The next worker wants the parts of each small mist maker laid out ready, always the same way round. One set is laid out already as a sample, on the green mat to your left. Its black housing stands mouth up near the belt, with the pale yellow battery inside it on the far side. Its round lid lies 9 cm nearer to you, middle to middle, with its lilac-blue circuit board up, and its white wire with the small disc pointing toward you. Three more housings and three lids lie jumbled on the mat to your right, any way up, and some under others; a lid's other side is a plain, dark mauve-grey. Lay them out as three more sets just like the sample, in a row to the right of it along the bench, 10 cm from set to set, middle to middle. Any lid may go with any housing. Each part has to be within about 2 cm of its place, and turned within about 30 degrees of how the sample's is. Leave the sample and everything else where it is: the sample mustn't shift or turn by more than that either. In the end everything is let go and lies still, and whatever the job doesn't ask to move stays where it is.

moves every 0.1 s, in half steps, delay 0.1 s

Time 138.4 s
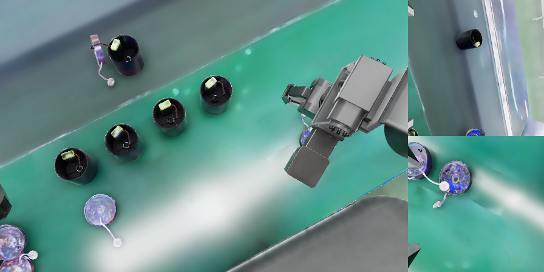C577 R553675303502598519416491553087e630599291 L407657268482557580598503520107e459647161

R600520504491546494500
R574530504496532494500
R542534504497516497500
R522534500497506497500
R509524499
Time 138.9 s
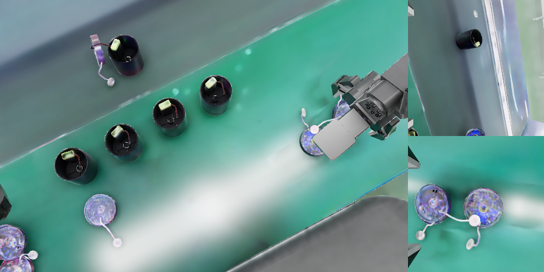C577 R572681304510599513436496577087e638591284 L407657268482557580598503520107e459647161

R506516496
R503508497
R502504496
R500502496
R500502496
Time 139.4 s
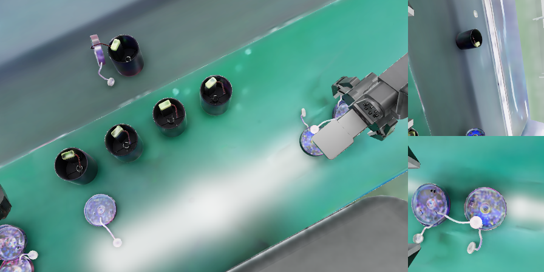C577 R573684305510599513436497577087e637592284 L407657268482557580598503520107e459647161

R502502496
R502502496
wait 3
R502508501
R502516501
R502526501
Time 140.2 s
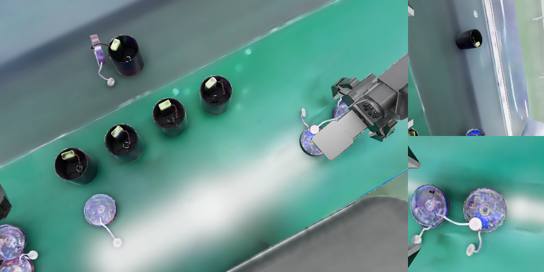C577 R573685305511599512436497577087e637593284 L407657268482557580598503520107e459647161

R504532502497500501500
R504530502
R503526503
R500518500500500500487
R500512500500500500487
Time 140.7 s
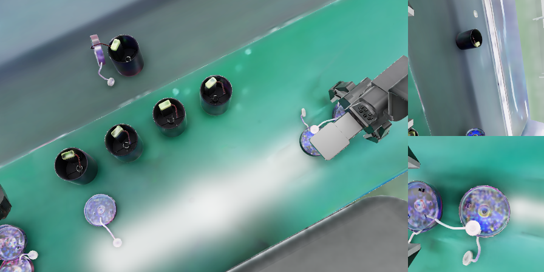C577 R574692305510599511436498577085e636595285 L407657268482557580598503520107e459647161

R499506502500500500463
R500502500500500500470
R498500499500498500481
R498500499500498500488
R498500499500500500488
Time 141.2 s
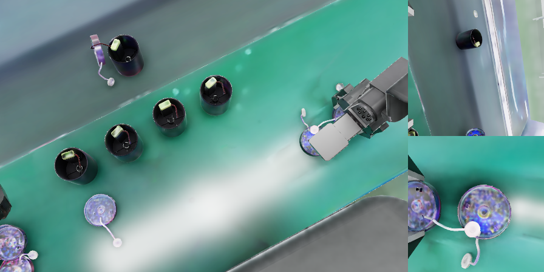C577 R574693305510599512436498577060e636595285 L407657268482557580598503520107e459647161

R498500499500500500488
hold
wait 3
R500486500
R500472500
R490458503500496500490
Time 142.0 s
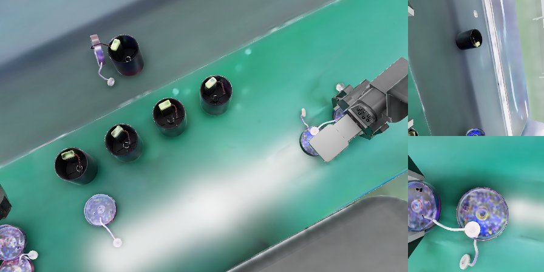C577 R574692304511599511436499577060e636595285 L407657268482557580598503520107e459647161

R478452500499490502490
R442468489499472502490
R412488477499456502490
R382502461496444505490
R374502459497438503490
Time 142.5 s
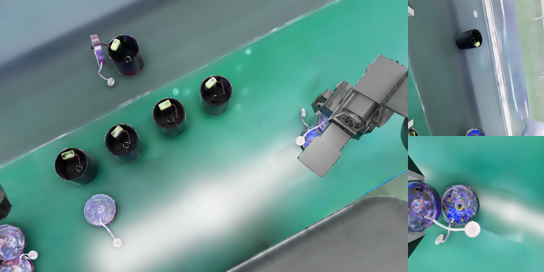C577 R560685300507599511419499558060e631598290 L407657268482557580598503520107e459647161

R369502462497436501490
R368502463499436502490e394536569
R367502465500436504490e381522568
R369500466501434503490
R369500466504436502490
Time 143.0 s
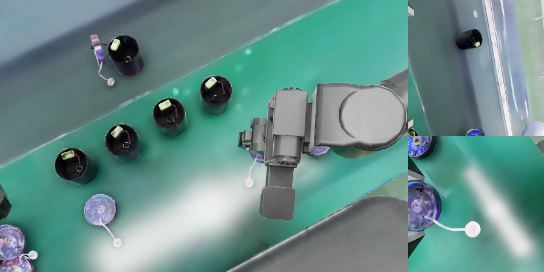C577 R526686288499600510400499502060e606609305 L407657268482557580598503520107e459647161

R367500465506436502490
R368500463506436502490
R367500465505438504490e349472520
R368502468507438503490e348462507
R372502474512438503490
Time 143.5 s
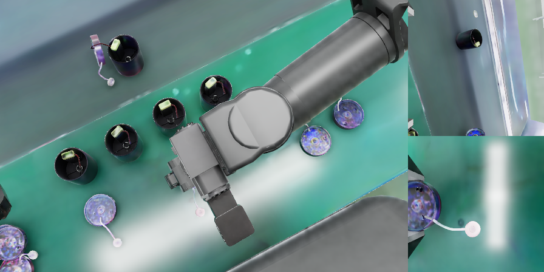C577 R492687277491599509416497445060e570609312 L407657268482557580598503520107e459647161

R397516477507452503490
R422528483506466500490
R461536495504482500490
R483532500502494501490
R498526504
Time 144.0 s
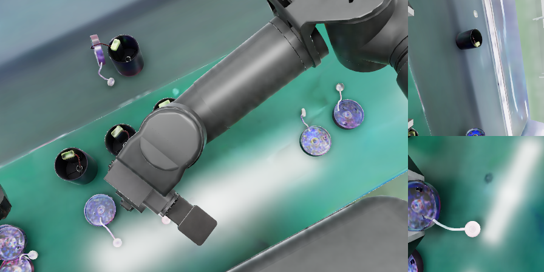C577 R472692271485598511439500420060e546606308 L407657268482557580598503520107e459647161

R500516500e506528491
R502508501e509524495
hold
hold
hold
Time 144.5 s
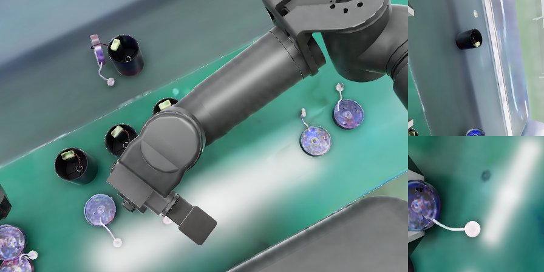C577 R472695271486598510440500420060e547610306 L407657268482557580598503520107e459647161

hold
hold
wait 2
R500500500500500500519
R500500500500500500519
R501486498500500500514
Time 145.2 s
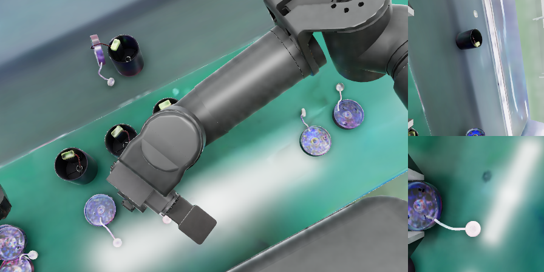C577 R472695271486598510440500420068e547610307 L407657268482557580598503520107e459647161

R503474497
R512460498500504500511e522502509
R521454502500506500511e534502512
R552466506493518501507
R579480517491528501500
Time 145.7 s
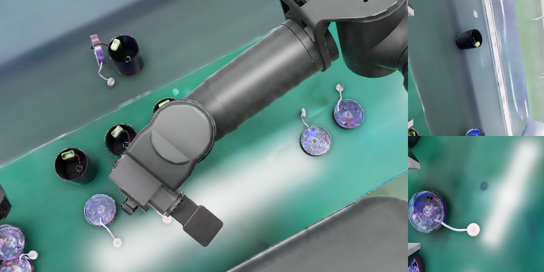C577 R476687272487598511436500423086e554609309 L407657268482557580598503520107e459647161

R609488525490536498500
R621486528488540497500
R629488529488542497500
R629488529490542498500e640468497
R629486529490542498500e638456485
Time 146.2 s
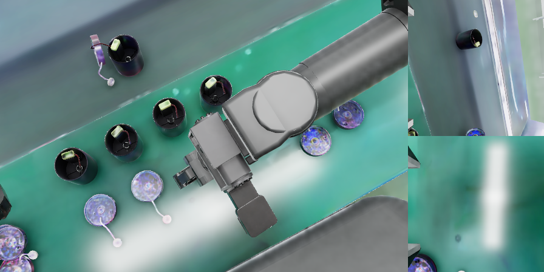C577 R505684280491599506413495450087e586609311 L407657268482557580598503520107e459647161

R627484532491542496500
R627486532491544494500
R627488532491544494500
R624492529491542494500
R620494529493542495500
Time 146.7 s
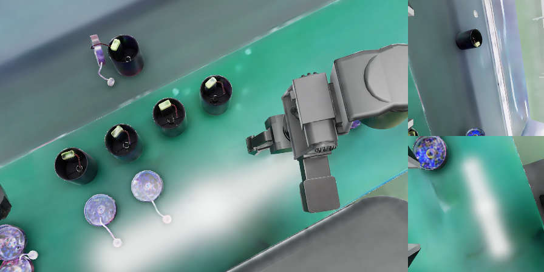C577 R538680289496600501401496487087e619598301 L407657268482557580598503520107e459647161

R593510521495532496500
R567526515497522497500
R535534505496512498500
R515534500
R503524497
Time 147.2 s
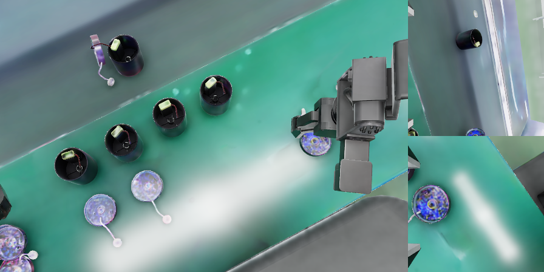C577 R556685294498600498400498509087e634591289 L407657268482557580598503520107e459647161

R500516496
R499508497
hold
hold
hold
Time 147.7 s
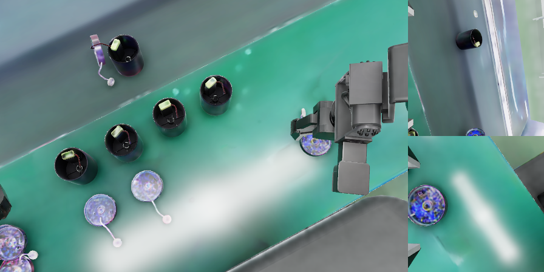C577 R556687293498600498400499509087e633592290 L407657268482557580598503520107e459647161

R498508499
R498516499
R499526497
R501534498
R501532498
R501528498
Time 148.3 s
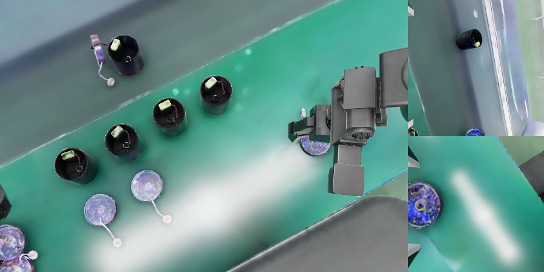C577 R556693293498600498400498509087e632594291 L407657268482557580598503520107e459647161

R499518497501500498486
R499512497501500498486
R499506497500500500463
R501502498500500500471
R500500500500500500482
